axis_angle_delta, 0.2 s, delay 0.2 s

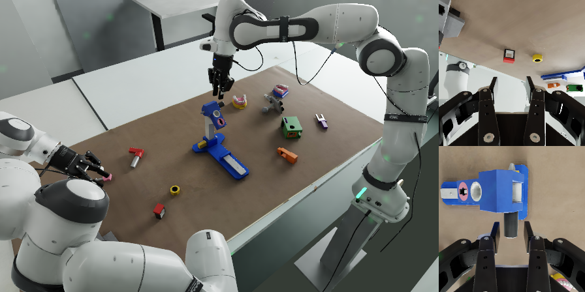R 558 -13 258, -6 20 -98, 100 1 -6, 34. L 503 503 156, -55 -54 -63, 74 -68 -6, 45. Camera -175 522 868, 57 -42 -70, -59 -81 0

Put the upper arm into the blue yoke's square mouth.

right position: 0.0 0.0 0.0; gripper: 3.4
left position: -1.3 6.4 -3.6; rotation: -0.05 -0.20 -0.98 19.9; gripper: 4.4
